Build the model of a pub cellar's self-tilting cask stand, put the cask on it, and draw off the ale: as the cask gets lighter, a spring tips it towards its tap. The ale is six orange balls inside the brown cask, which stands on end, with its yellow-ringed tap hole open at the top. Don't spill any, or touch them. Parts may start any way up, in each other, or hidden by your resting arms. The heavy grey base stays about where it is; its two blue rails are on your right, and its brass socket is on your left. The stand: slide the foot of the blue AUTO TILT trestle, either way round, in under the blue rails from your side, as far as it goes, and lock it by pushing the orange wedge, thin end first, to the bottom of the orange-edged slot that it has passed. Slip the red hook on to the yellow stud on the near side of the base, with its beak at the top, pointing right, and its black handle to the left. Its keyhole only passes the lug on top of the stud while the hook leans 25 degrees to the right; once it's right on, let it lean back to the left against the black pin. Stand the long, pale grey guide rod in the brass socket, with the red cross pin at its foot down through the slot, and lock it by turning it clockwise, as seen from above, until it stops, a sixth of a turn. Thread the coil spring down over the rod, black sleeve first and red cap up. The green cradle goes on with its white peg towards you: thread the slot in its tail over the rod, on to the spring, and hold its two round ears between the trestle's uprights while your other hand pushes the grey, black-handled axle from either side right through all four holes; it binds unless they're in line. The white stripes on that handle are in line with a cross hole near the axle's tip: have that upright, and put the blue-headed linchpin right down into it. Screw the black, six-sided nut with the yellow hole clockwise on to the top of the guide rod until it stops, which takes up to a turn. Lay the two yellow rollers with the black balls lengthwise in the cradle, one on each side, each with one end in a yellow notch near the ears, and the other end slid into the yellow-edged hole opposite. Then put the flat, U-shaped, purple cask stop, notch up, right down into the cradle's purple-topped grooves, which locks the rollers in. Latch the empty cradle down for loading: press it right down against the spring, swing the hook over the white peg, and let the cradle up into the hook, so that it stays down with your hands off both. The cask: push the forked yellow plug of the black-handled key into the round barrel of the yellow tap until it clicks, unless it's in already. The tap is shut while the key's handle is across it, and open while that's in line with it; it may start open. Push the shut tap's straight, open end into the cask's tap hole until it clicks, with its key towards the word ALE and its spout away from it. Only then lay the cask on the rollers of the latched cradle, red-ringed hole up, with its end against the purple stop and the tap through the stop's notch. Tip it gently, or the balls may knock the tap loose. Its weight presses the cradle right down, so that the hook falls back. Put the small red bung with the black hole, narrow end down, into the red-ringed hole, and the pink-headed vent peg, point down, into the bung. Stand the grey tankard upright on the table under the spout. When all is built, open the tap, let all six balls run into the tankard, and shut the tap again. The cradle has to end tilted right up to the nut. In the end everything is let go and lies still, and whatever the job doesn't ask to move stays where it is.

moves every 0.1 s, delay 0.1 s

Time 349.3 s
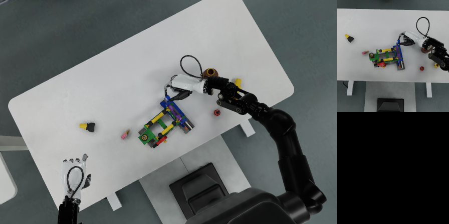C583 R503822306427519435434500575018e603771275 L431789236531592522484482597062e451727138

R500503500
R500503500
R500504500
R500503501
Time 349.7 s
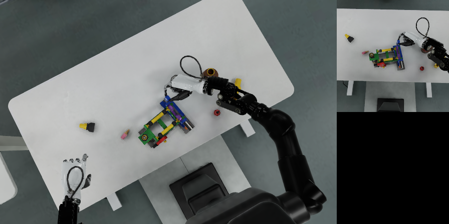C583 R503823306427519435434500575018e602772274 L431789236531592522484482597062e451727138

R500503501
R501503500
R501503500
R500503500
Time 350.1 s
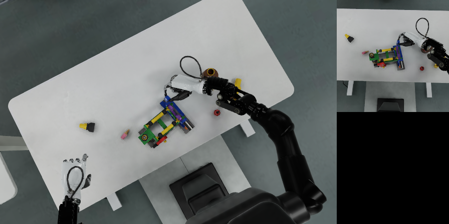C583 R503824306427519435434500575018e602772274 L431789236531592522484482597062e451727138

R500503500
R500503500
R501503501
R500504501
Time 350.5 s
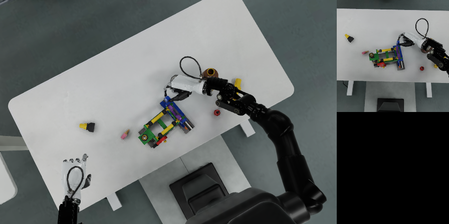C583 R503825306427519435434500575018e601773274 L431789236531592522484482597062e451727138

R500504500
R500503500
R501503500
R501504500
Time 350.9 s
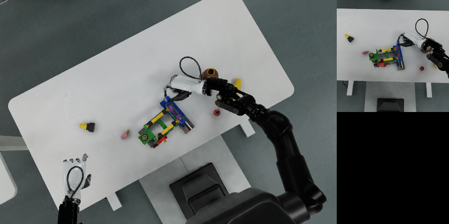C583 R503825306426519435434500575018e601773274 L431789236531592522484482597062e451727138

R500500500
hold
R501500501
hold
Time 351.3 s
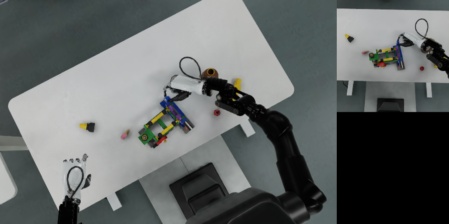C583 R503825305426519435434500575018e601773274 L431789236531592522484482597062e451727138

hold
R500500500502500498490
R500500499504500496490
R499500499506500494490
R499499499506500493490
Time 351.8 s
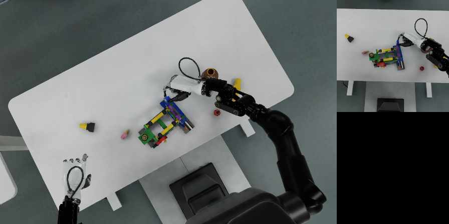C583 R502825305427524436434500575018e601772274 L431789236531592522484482597062e451727138

R499499499506500493490
R499500499505500494490
R500500499503499497490
hold
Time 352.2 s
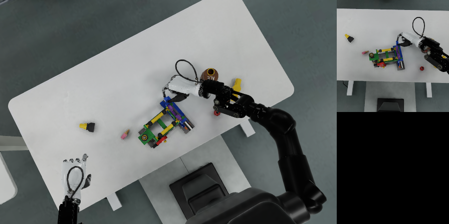C583 R502825305430534438434500575018e602769276 L431789236531592522484482597062e451727138

hold
hold
R500500500500500500522
R500500500500500500522
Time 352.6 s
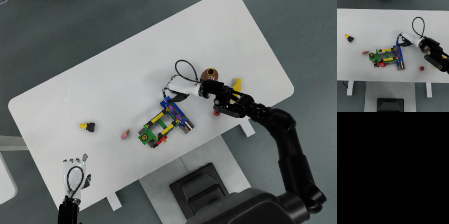C583 R502825305430535438434500575018e602769276 L431789236531592522484482597062e451727138

R500500500500500500515
R500499501500500500505
hold
hold
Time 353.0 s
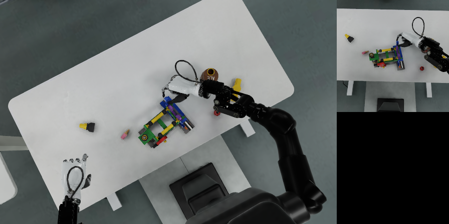C583 R502826304430535438433500574029e602769276 L431789236531592522484482597062e451727138

hold
R503488504
R507478506
R508473509
R509475509
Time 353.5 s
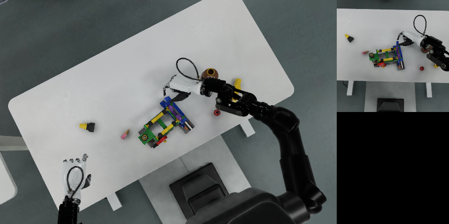C583 R504820306430535437433500574029e604766277 L431789236531592522484482597062e451727138

R505485506
R502495503
hold
hold
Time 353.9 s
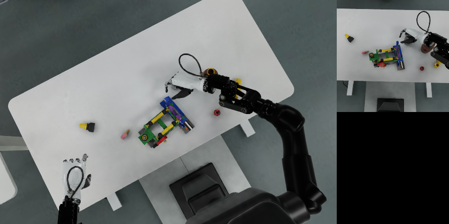C583 R505815308430535438433500575029e608763278 L431789236531592522484482597063e451727138

R511494498503500499510
R522490496507500498510
R544489502514499495506
R560490507520499493500
R568495516523498491500
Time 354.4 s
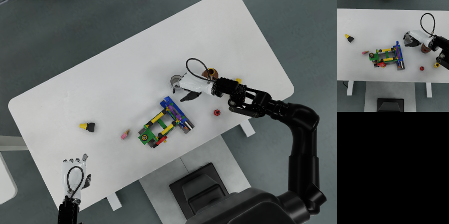C583 R517811306434548443431491572036e619758278 L431789236531592522484482597063e451727138

R569501520523496490500
R568506522522494488500
R568511520521492487500
R566515519520490486500
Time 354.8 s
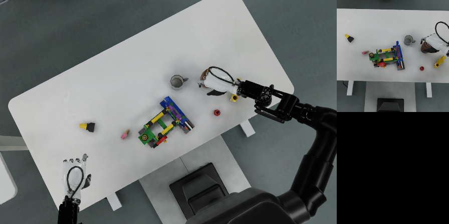C583 R544813314448575458422479560036e637749274 L431789236531592522484482597063e451727138

R565519518519489484500
R562525519516488483500
R560529519514487482500
R547533521511488484500
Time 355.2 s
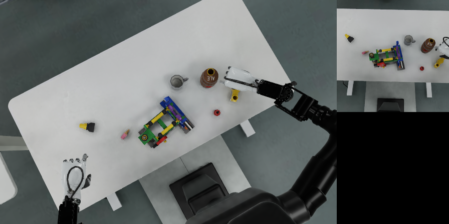C583 R569822321475593474409486538036e644745270 L431789236531592522484482597063e451727138

R535534523508490487500
R519528517504493491500
R509522511501495495500
R502512504501497498500
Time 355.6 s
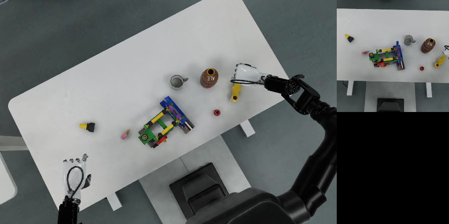C583 R583833330494598483403498525036e642748272 L431789236531592522484482597063e451727138

R500506499
R499502498
R500502499
hold
